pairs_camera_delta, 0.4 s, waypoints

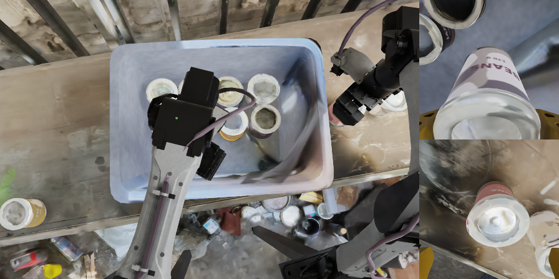R 329 -91 778, -1 20 98, 73 -67 14, 93. L -37 30 708, -1 21 98, 86 51 -10, 67. Camera 885, 0 -19 -98

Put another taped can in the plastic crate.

R: position x=+8 y=+1 z=+8 rotation rx=+1.1 ry=+0.3 rz=+0.4 grip=+1 | L: position x=+15 y=-6 z=+7 rotation rx=+1.7 ry=+0.5 rz=-0.6 grip=-6
